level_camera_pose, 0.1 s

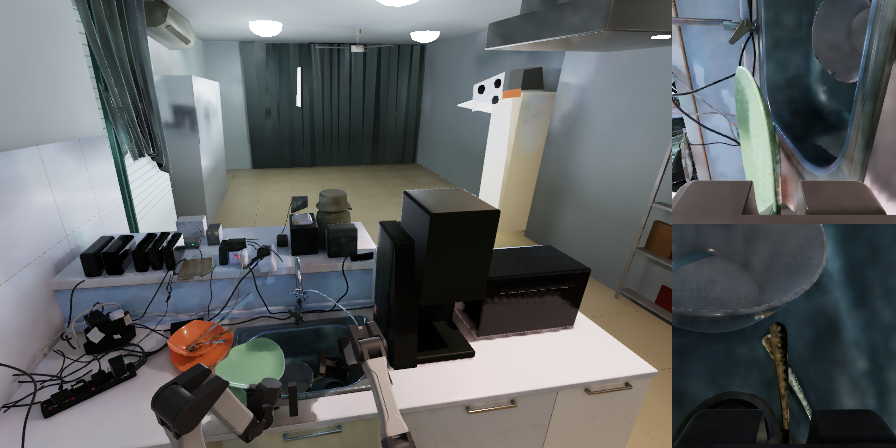R -6 1135 1099, -54 73 42, 6 -46 89, 5. L -273 904 828, -17 35 92, 5 94 -34, 4. Camera 992, 0 38 93, 100 0 0
R498784525446573542506454589005 L432726457483535592505594466004

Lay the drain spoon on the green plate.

R500768525454571553519449584000 L432726457483535592505594466000
